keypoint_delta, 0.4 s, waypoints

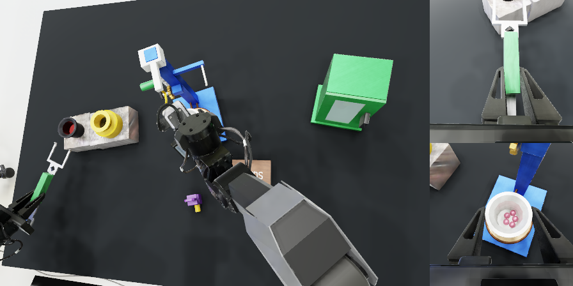R -204 604 170, -47 58 66, 82 0 58, 56. L -613 616 0, 33 56 76, 91 0 -41, 18. Camera 703, -23 96 18, 97 23 0

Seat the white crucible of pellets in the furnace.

R500502505535501524469501477 L500499500484501507517501492
